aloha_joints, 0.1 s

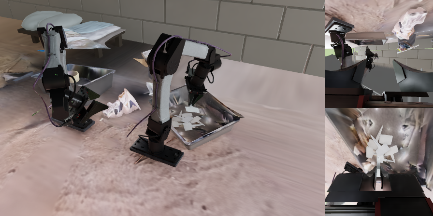R joints -15 94 72 -69 -20 -52, 260 -266 139, 6 34 -94, 61 -76 -24, 11. L joints -136 77 49 -82 -44 68, 2 35 197, 65 -34 -68, 51 86 6, 87. Camera -699 -635 790, 73 39 -56, 47 -88 -1
[-2.379, 1.338, 0.861, -1.433, -0.768, 1.191, 1.00, -0.263, 1.643, 1.255, -1.209, -0.350, -0.910, 0.12]

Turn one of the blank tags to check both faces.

[-2.379, 1.338, 0.861, -1.433, -0.768, 1.191, 1.00, -0.320, 1.743, 1.304, -1.094, -0.239, -1.163, 0.00]
